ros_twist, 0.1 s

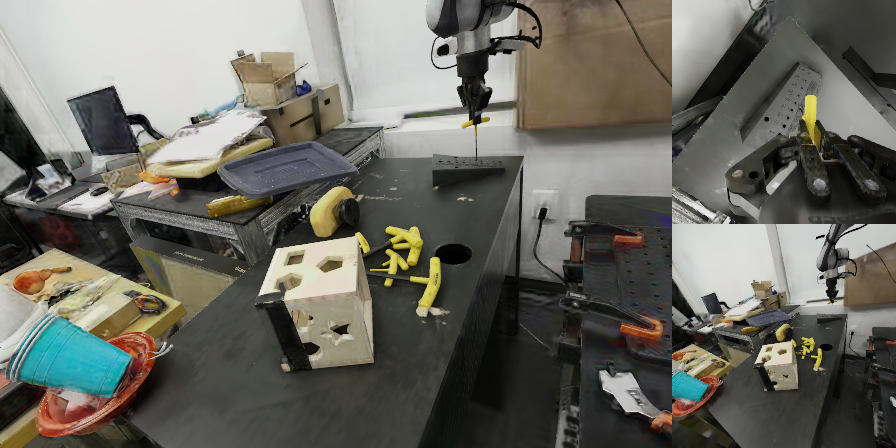R 436 -451 154, -2 -1 -100, -65 76 0, 13. Camera 236 539 440, 53 -71 -47, -85 -48 -22

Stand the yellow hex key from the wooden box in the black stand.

twist: {linear: {x: 0.000, y: 0.000, z: 0.000}, angular: {x: 0.00, y: 0.00, z: 0.00}}
gripper: {position: 0.000}
